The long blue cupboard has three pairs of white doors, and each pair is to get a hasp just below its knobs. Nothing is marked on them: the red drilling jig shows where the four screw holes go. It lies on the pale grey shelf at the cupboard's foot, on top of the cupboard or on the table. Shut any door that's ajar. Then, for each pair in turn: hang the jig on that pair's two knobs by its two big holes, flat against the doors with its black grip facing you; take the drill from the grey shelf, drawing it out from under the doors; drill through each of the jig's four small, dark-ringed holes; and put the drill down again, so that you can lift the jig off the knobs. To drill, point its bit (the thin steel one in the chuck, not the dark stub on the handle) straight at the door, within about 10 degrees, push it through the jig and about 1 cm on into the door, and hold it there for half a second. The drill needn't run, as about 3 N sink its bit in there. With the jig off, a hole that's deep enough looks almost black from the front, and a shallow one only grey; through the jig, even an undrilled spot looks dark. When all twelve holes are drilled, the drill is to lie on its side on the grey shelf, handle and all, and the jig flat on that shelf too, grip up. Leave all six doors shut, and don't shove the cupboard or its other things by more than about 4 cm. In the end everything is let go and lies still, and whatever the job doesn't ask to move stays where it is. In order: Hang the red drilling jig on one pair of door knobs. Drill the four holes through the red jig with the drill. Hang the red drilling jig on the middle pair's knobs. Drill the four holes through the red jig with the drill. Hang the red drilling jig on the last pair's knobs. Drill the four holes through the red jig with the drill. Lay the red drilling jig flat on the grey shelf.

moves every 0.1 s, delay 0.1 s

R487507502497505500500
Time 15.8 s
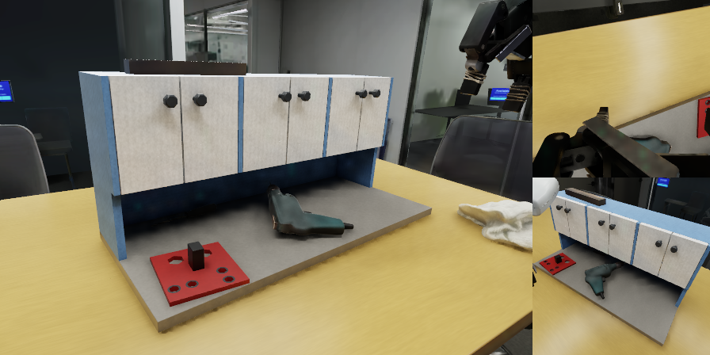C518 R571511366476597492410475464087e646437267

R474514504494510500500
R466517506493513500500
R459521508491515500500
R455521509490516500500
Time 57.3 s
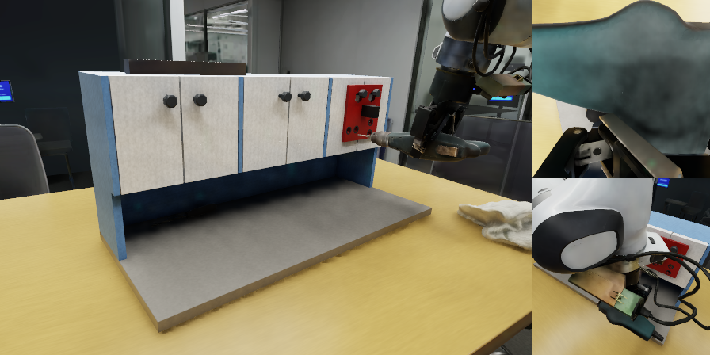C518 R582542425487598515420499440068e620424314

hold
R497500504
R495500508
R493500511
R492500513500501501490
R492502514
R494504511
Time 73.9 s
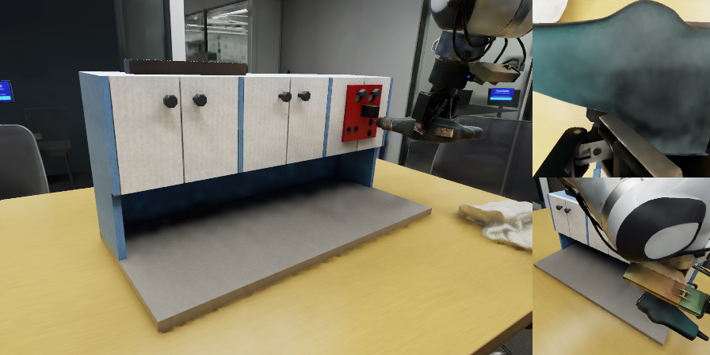C518 R591538448486598514420498440068e618427329

R494497512
R494497512
R493497512
R494497512
R494497512
R497499506
R501501500
R505501493
R510501487
R514501480
R518499475
R520497472
R521496470
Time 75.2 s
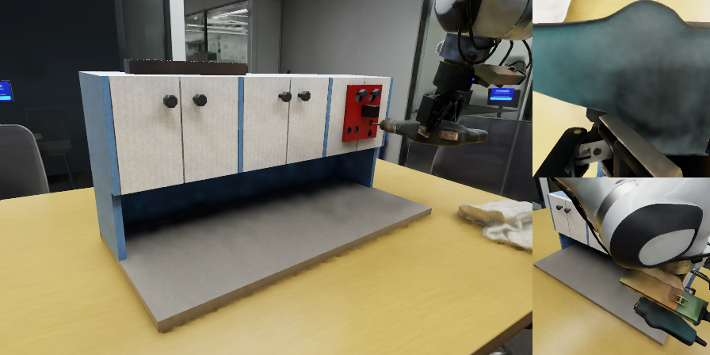C518 R593539445487598514419497441068e619427327

R517506476503498500490
R513515483503498500490
R508518490503498500490
R503519496502497500490
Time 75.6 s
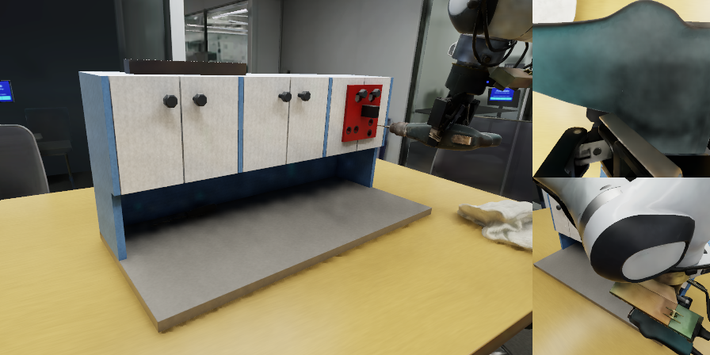C518 R597540439487598514418497442068e620426324

R501517502502497500490
R499514505503497500490
R498510507503497500490
R496506508502497500490
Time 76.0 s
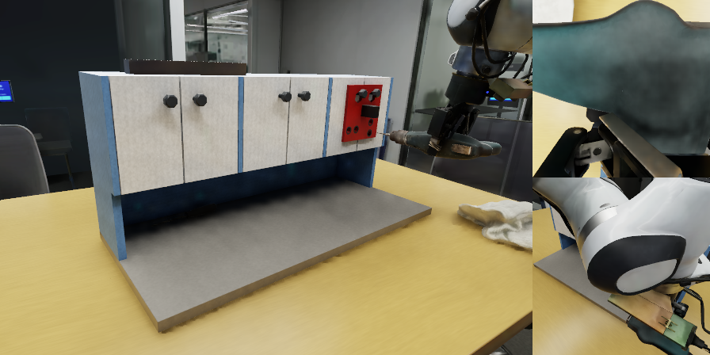C518 R597545439487598514418497442068e620426325

R494503509502497500490
R494501509502497500490
R494499510502497500490
R494499510502498500490
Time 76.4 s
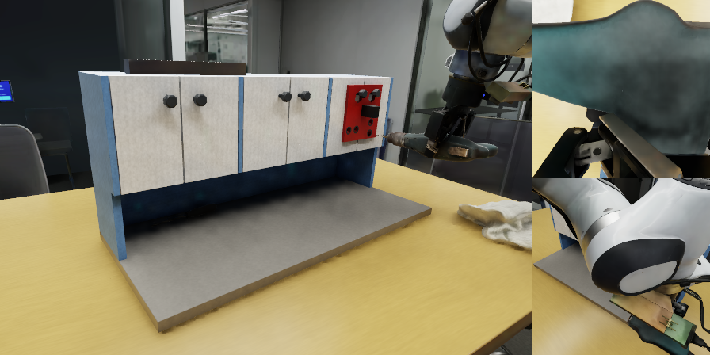C518 R596546441487598515419498442068e619427327

R495499508
R496500506
R497501504
R498501503
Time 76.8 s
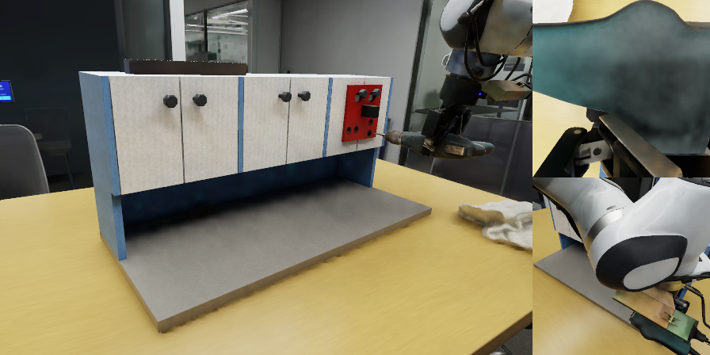C518 R595545442487598515419498441068e619427328

R498501502
R500500502
hold
R502500501
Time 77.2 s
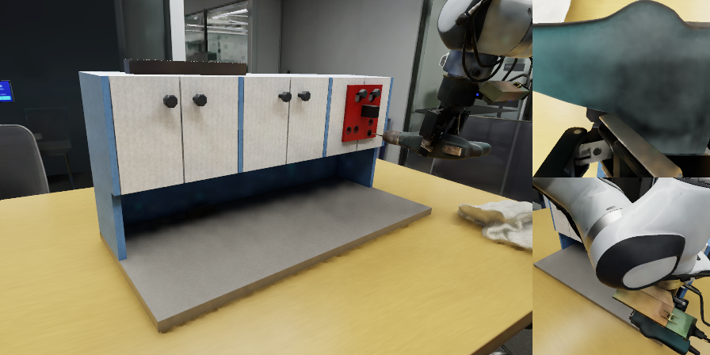C518 R594546443487598516419498441068e618427328

R502500500
hold
hold
hold
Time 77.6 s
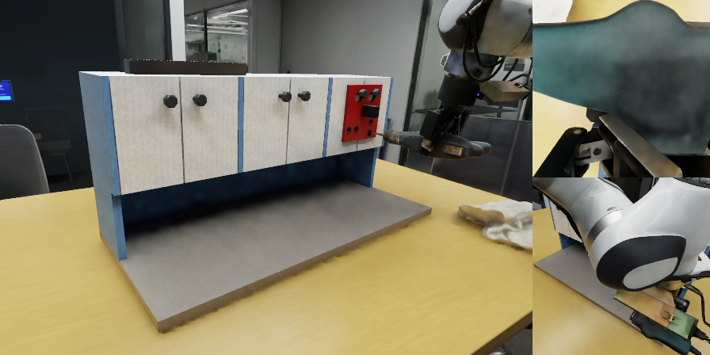C518 R595545443486598516420499441068e619427328

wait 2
R498501503
R495502506
R493501509
R492499512
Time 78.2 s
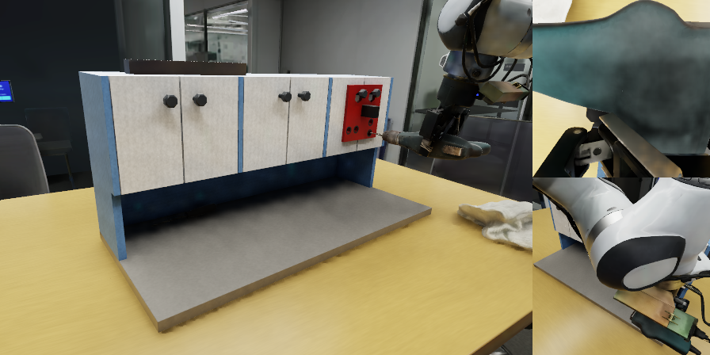C518 R594546443486598516420499440068e618427329

R491497514
R491496514
R493496511
R493496511
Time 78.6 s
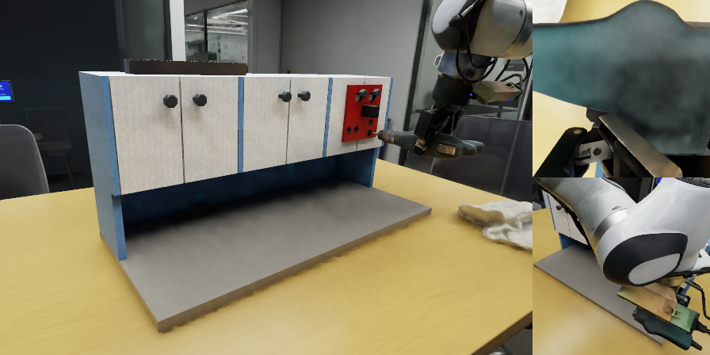C518 R592546446486598516420499439068e618428331

R492495511
R493495510
R492495511
R491495511
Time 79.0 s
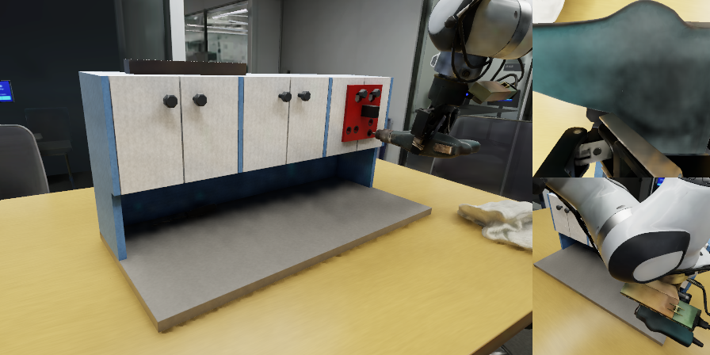C518 R591546448486598516421499439068e617428332

R492495510
R492495510
R492495510
R492495510
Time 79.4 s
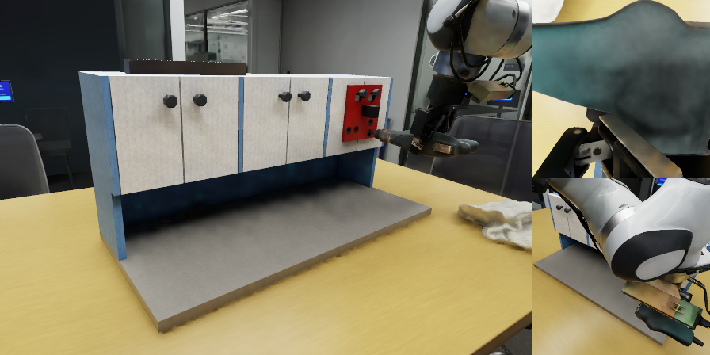C518 R591546448486598516421499439068e617429333

R492495510
R492495510
R492495510
R492495510
R492495510
R492495510
R492495510
R495497504
R498499497
R503499491
R507499485
R511499479
R515497474
R516496469
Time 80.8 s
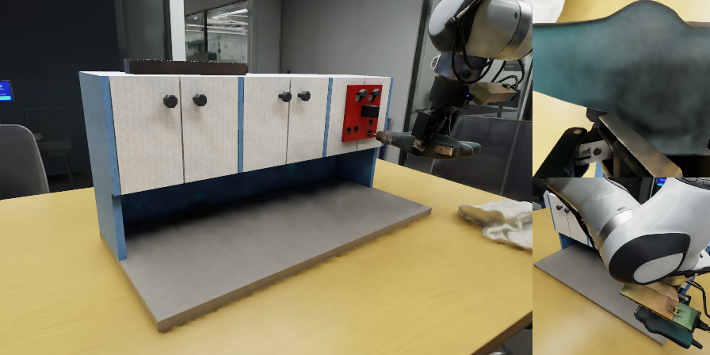C518 R592547446486598515420498439068e617428332

R516496465
R504505464501501501490
R490515464
R481520466502501502490
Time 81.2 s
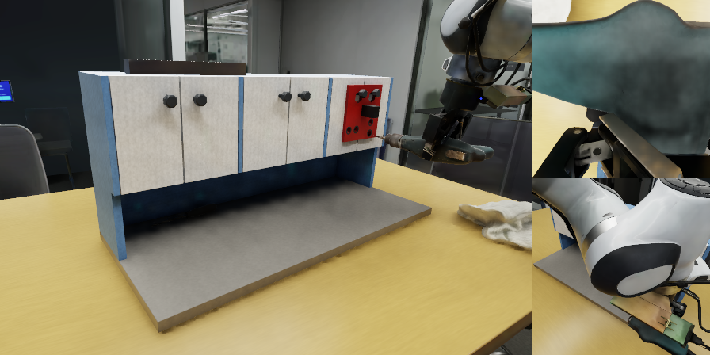C518 R595548440486598516420498441068e619427328

R472524467502501502490
R469526468502501502490
R470524470502502502490
R470525472502503502490
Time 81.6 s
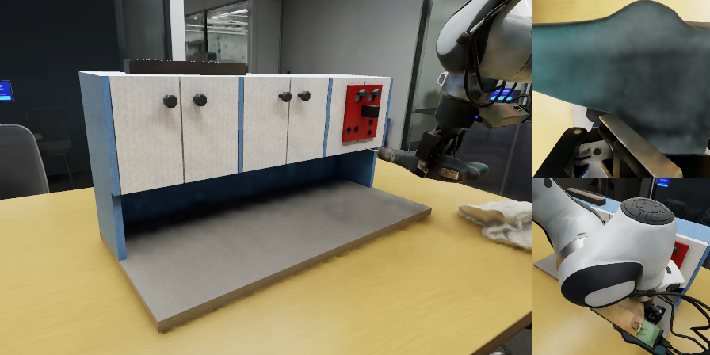C518 R588556432484597517420498440068e617427327

R470527474502504502490
R471527476501504502490
R467527485501504502490
R463525493501503502490
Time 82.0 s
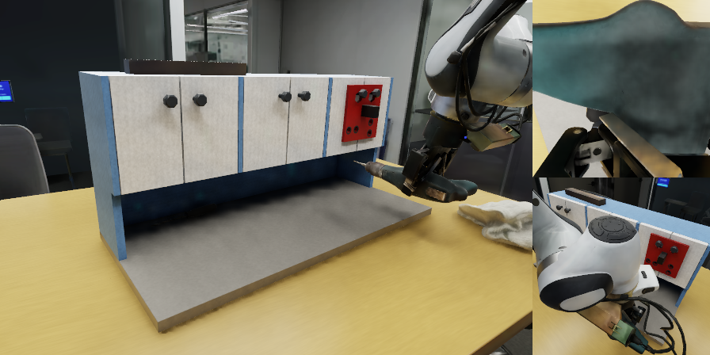C518 R580564425482597519420497440068e615427328

R465521500501503502490
R464517511501503502490
R463513522500503501490
R467509526500503501490
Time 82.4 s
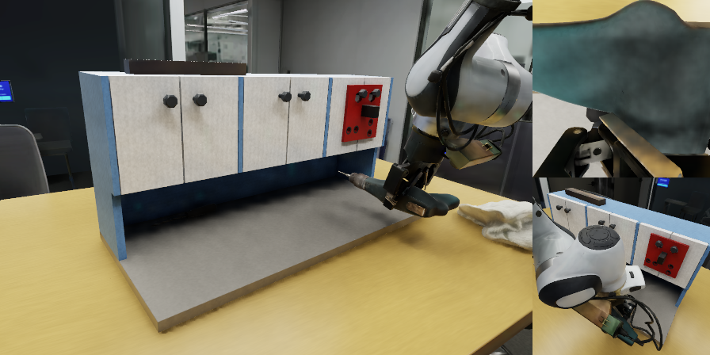C518 R570570424481596520420497441068e610430334

R466508531501503501490
R466509533
R470509530
R470510530
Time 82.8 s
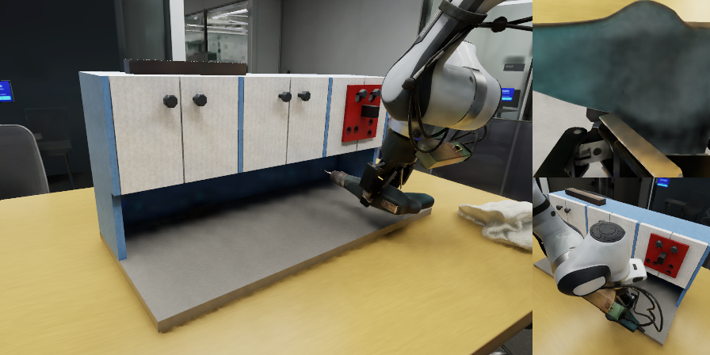C518 R560572432479595521419495442068e606434341

R472511528
R474510526
R480509520
R486511515498502498490
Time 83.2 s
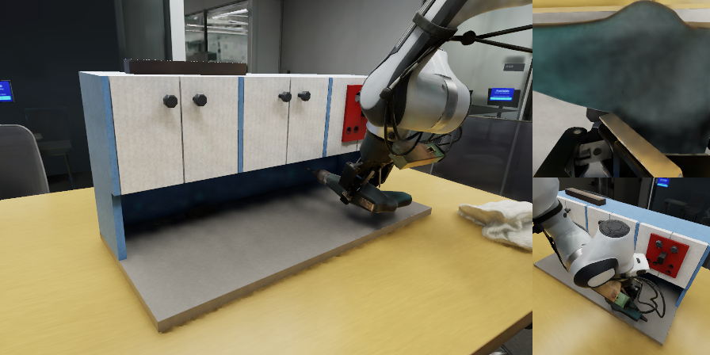C518 R551574440479595523419496442068e601438347

R491513510498502498490
R494514507498502498490
R495513505498502498490
R496512504
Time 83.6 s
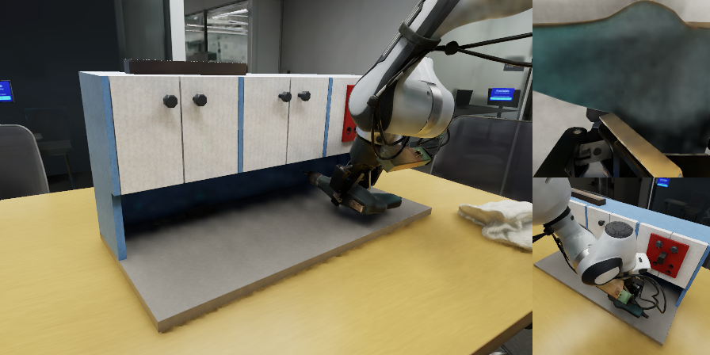C518 R548577444478595522419495442068e599442351

R497511503
R498511502
R498511501
R498509501
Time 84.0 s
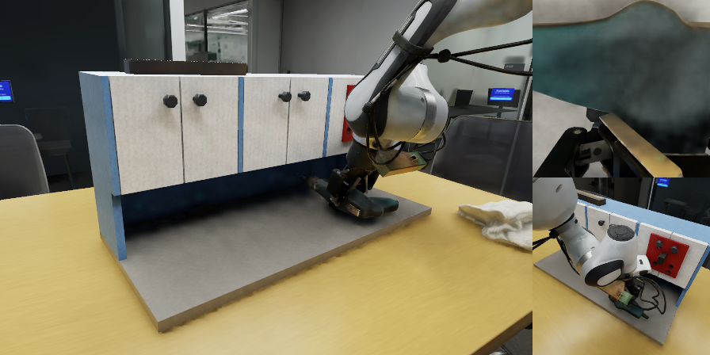C518 R547580445479595522418495442068e598444353

R499506500
R499504500
R499504499
R499504499
R499504499
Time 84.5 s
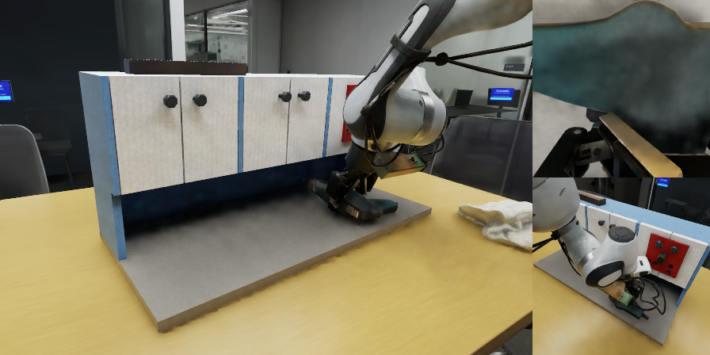C518 R547581445479595521418495443068e597445354

R499504499
R499503498
R499503498
R499502498
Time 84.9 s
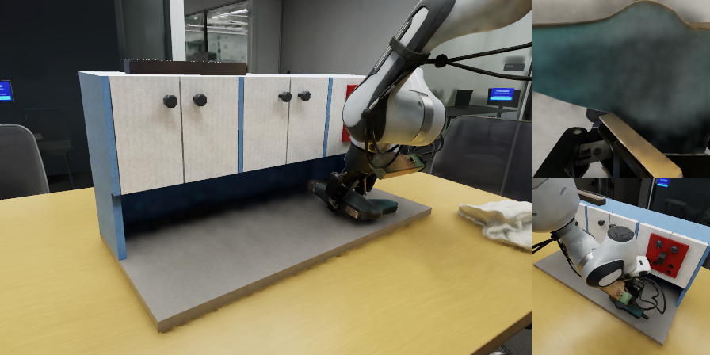C518 R547582445480596522418496443068e596445354

R499502498
R499502498
R499502498500500500519
R499502498500500500519
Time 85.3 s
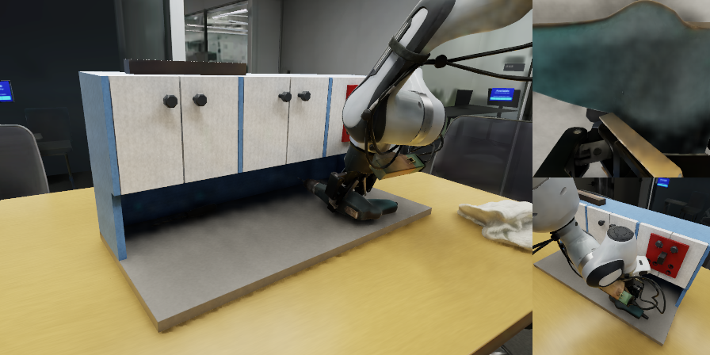C518 R547582445480596522418496443068e596445354

R499502498500500500519
R501503497499499500512
R505504497
R507504497
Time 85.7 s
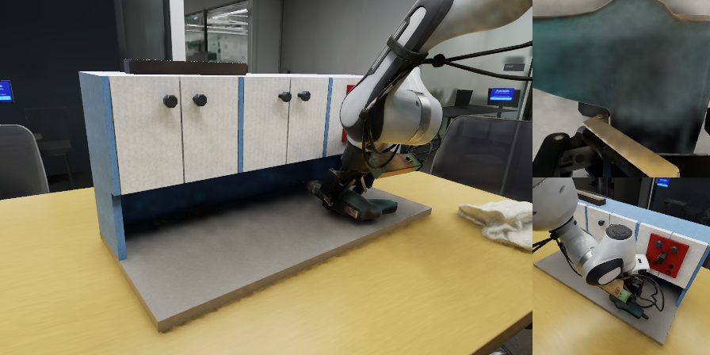C518 R545581446480595523418496444087e596445354

R507504497
R506504497
R504503497
R502502497
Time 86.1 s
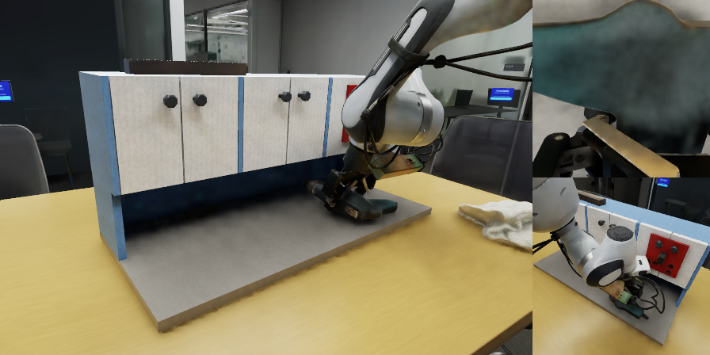C518 R546582446480596522417496444087e596445354

R500501498
hold
R500485497
R502470496
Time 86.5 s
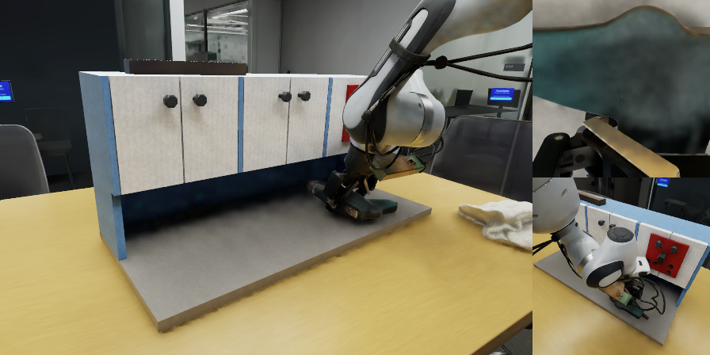C518 R547582445480596522418496443087e597445354

R506450494
R510433492501500500500
R523425497505500502500
R533424501508500503500
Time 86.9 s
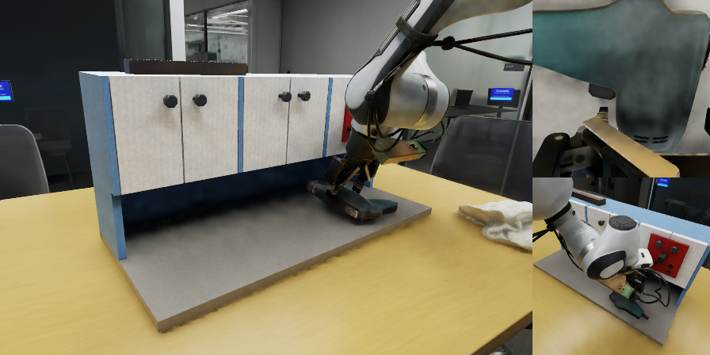C518 R547571446479595522418495442087e600440349

R542427503510500504500
R546431504511500505500
R543433507511499506500
R539433510512499507500
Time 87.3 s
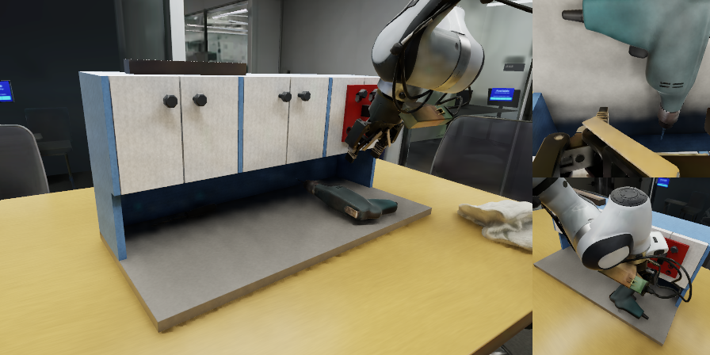C518 R558550450475592532419498442087e608432338

R532433516512499506500
R527433522511499506500
R515453515507499504500
R506471508504499503500
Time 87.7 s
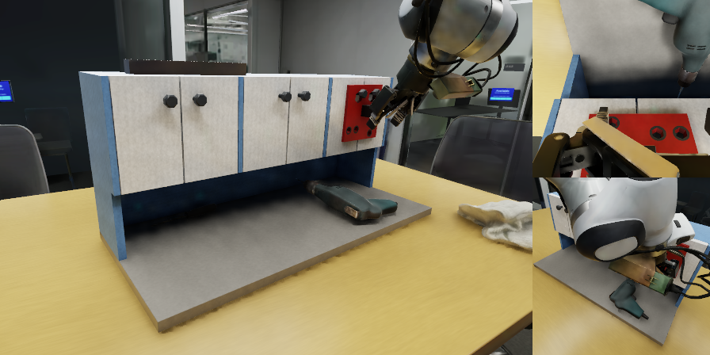C518 R568532457470586542419500441087e614428330

R499487503
R497495501
R497497501
R498497501
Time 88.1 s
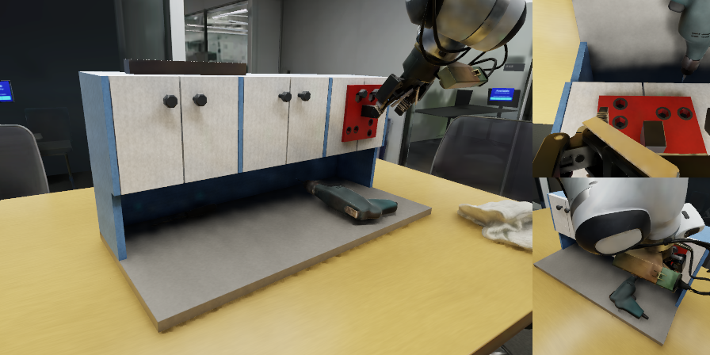C518 R569527458468584544420501440087e615427327

R498497501
R498497501
R498497501
R498497501
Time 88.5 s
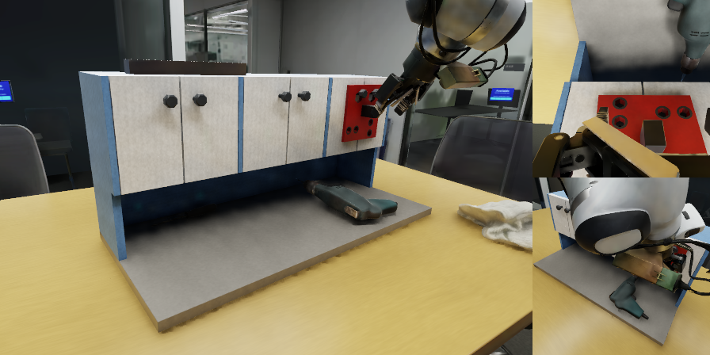C518 R569527458468584544420500440087e615427327

R499498501
R499499500
hold
hold
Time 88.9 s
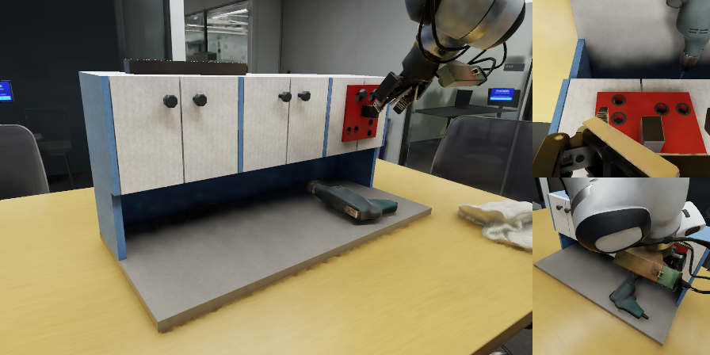C518 R568526458467584544420500440087e615427327

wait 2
R498501504500501500488
R494502509500500500488
R491503513500500500479
R489505518500501500488
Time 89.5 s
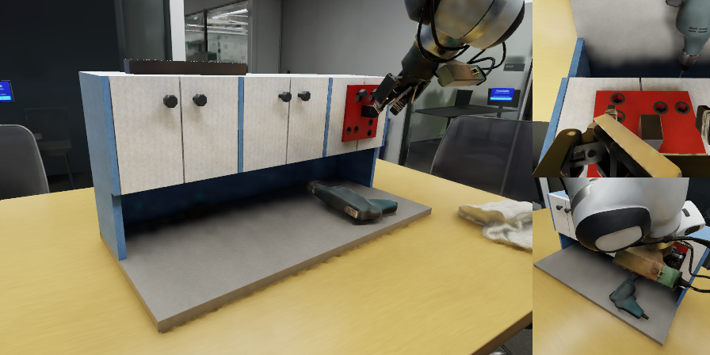C518 R568526458467584544420500440074e615427328

R488507520499501500477
R489508520499501499487
R491507518499501499489
R494506514
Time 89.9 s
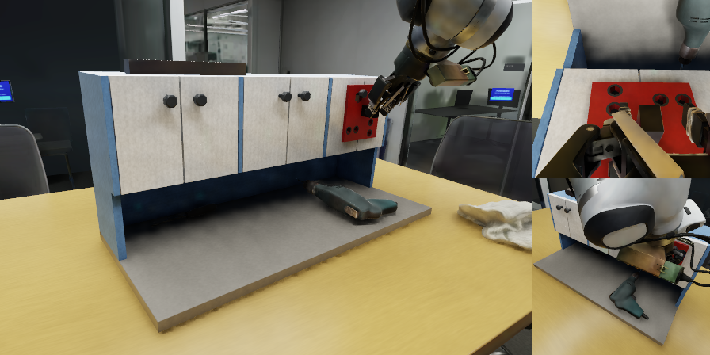C518 R565526462466583544421500439052e614428331

R497505510
R499505507
R500504506
R500504505499502499460
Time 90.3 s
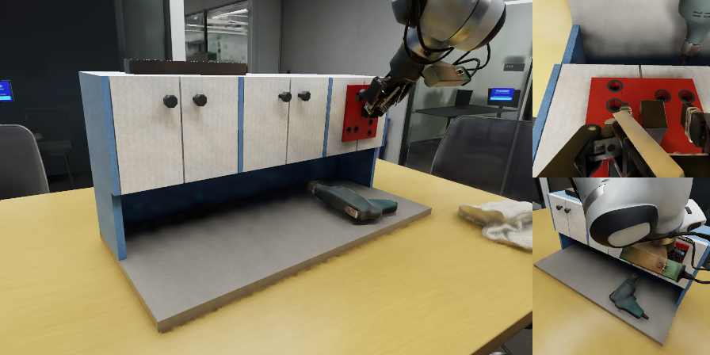C518 R563527464466584543421500439051e613429333

R500504505499502500460
R499503503500501500460
R500502502500501500462
R500501501500500500471
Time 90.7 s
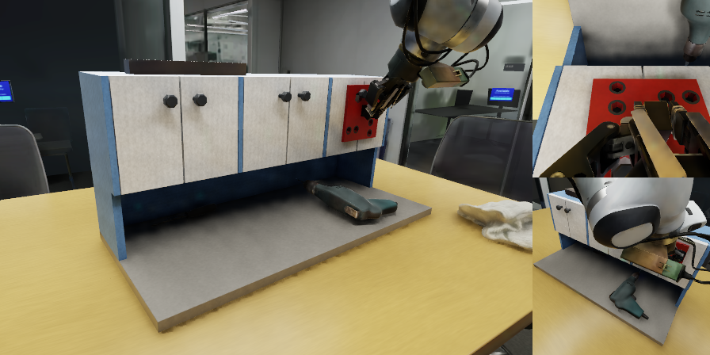C518 R564528465467584543420500440025e613429334

R499500500500500500478
R499500500500500500478
R499500500500500500478
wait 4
R500498499
R501495498
R502492497
R502490496
R503490495
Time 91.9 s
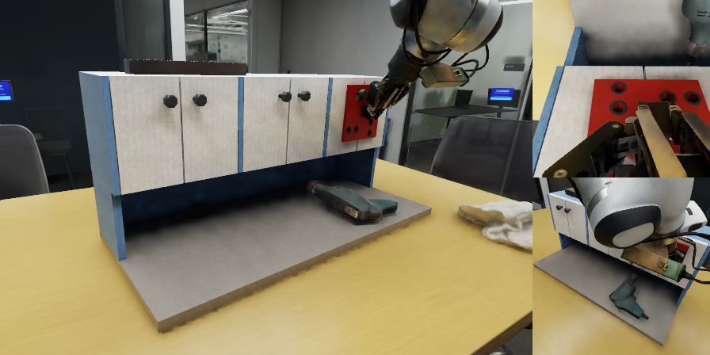C518 R564528465468584543420500440021e613429334

R504490494
R504490494
R504490494
R504490494
R504490494
R504491494
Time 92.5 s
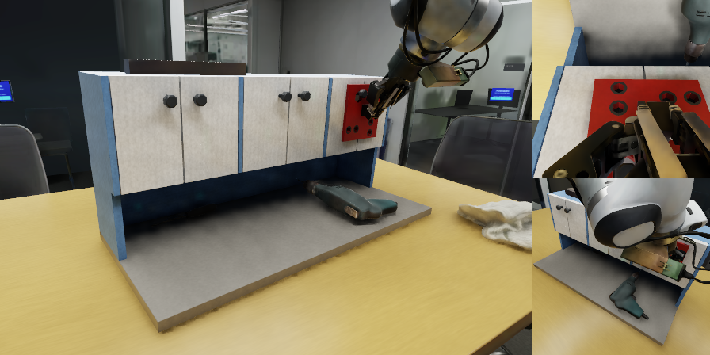C518 R564527465468584543420500440021e613429334

R504494494
R504498495
R504502496
R502503497
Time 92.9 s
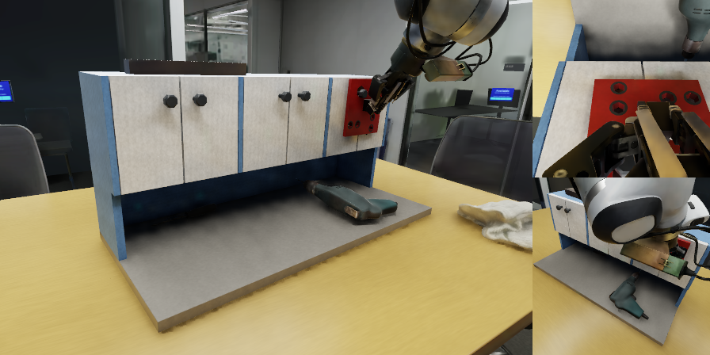C518 R564524464467584543420500440021e613428332

R501503499
R501503499
R501504501
R500504502
R501504501
R501504500
R501504500
R501504500
R501504500
R501504500
R501503500
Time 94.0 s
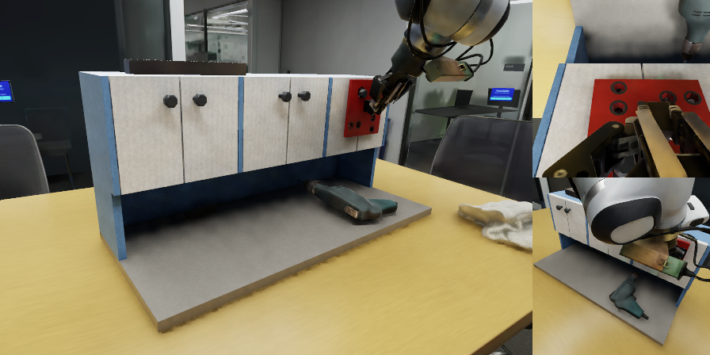C518 R565525463467584543420500440021e614428331

R500499503
R499498503
R499498503
R499498503
R499498503
R499498503
R499498503
R499498503
R499498503
R499499502
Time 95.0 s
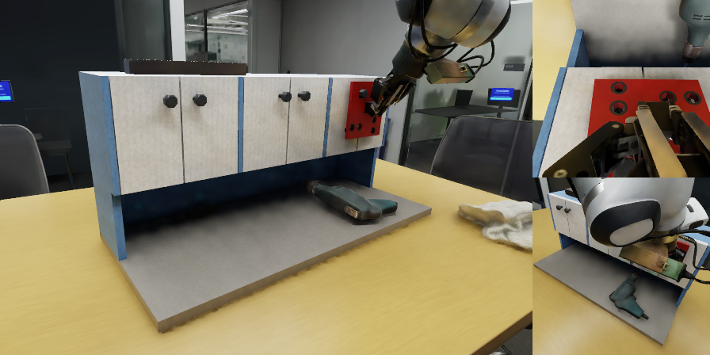C518 R565526463468584543420500440021e614428331

R498499502
R498499502
R498500502
R499500501
hold
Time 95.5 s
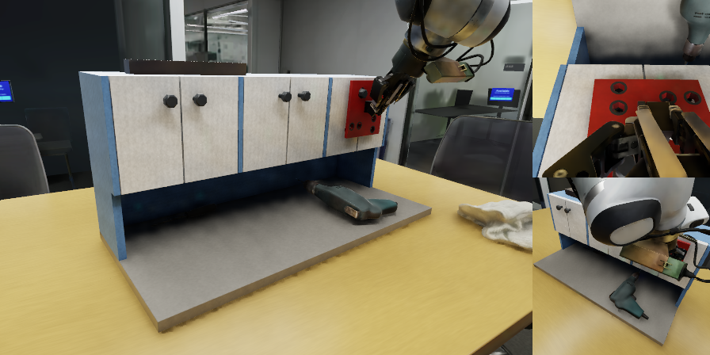C518 R565525463468584543420500440021e614428331

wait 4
R500501499
R501501498
R501501497
R502500496
R504500494
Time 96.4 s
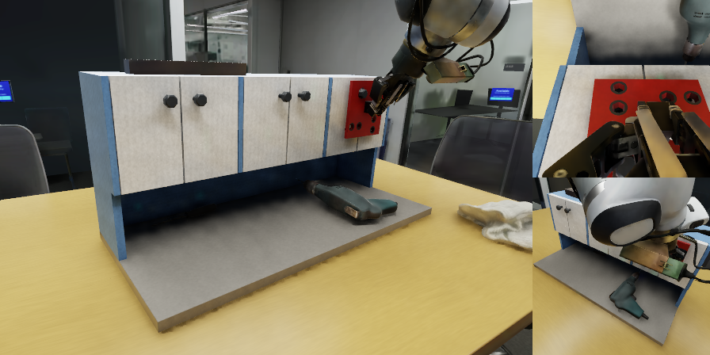C518 R565525463467584543420500440021e614428332

R506500491
R506500490
R507500487
R508500484
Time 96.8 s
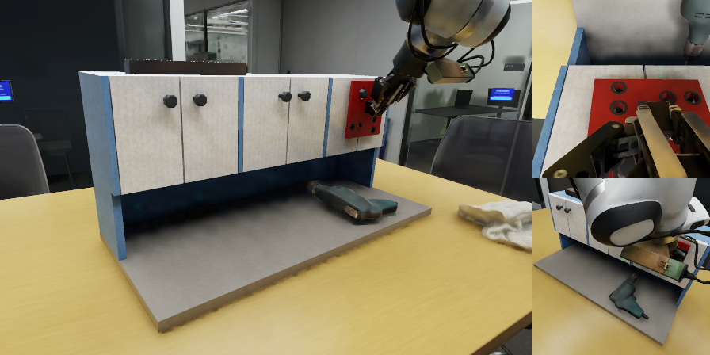C518 R565526463467584543420500440021e614428332

R509499483
R511499481
R511499480
R511499480
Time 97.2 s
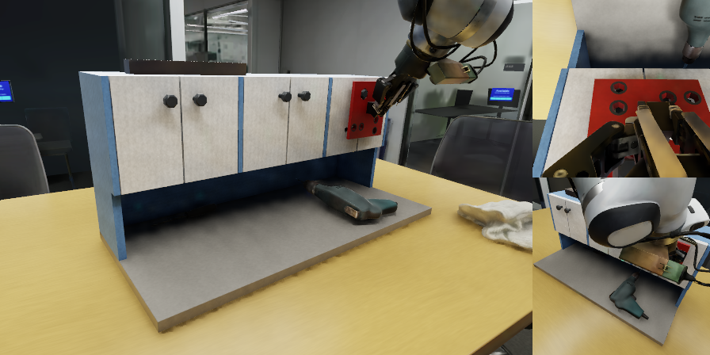C518 R566526462467584543420499440021e614428331

R510499483
R508499485
R507499487
R506499488
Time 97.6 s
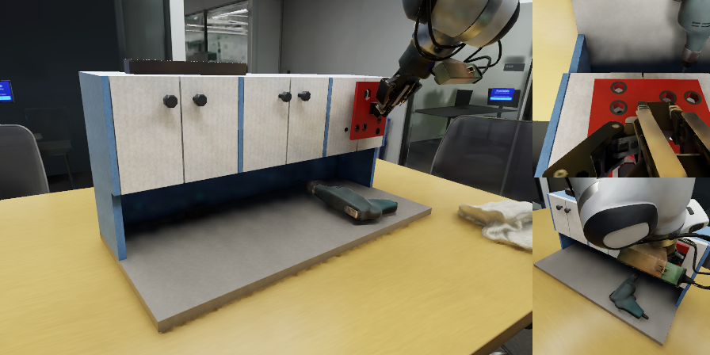C518 R568526460467584543420499440021e615427329

R505499489
R505499489
R505499490
R503498493
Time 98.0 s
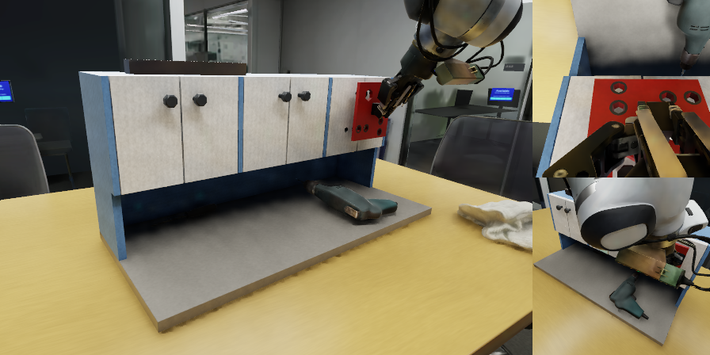C518 R568526459467584543420500440021e615427328

R501497496
R500498499
hold
R499500502
